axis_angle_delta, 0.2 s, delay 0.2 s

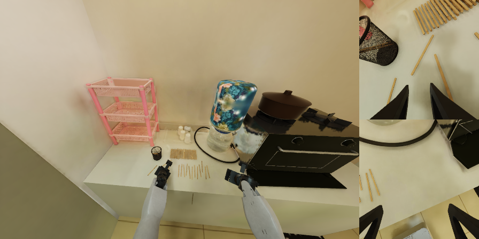R 481 -312 189, 55 -25 -79, -45 -89 -3, 89. L 609 173 59, 79 2 -61, -30 -86 -42, 30. Base. Camera 154 59 853, 83 -1 -56, 0 -100 2

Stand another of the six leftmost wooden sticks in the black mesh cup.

right position: 0.0 0.0 0.0; rotation: -0.26 -0.04 -0.97 0.1
left position: -1.6 -1.3 -1.3; rotation: -0.66 -0.39 0.64 7.4; gripper: 3.1
base: 0.0 0.0 0.0
